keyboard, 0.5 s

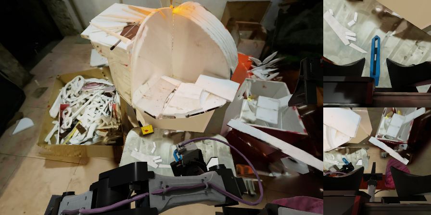R 371 308 218, 5 87 48, 100 -2 -6, 87. L 69 609 123, -32 68 66, 91 2 42, 69. Camera 628, -2 83 56, 100 3 0

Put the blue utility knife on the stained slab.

L> d1 r4 s1 x3
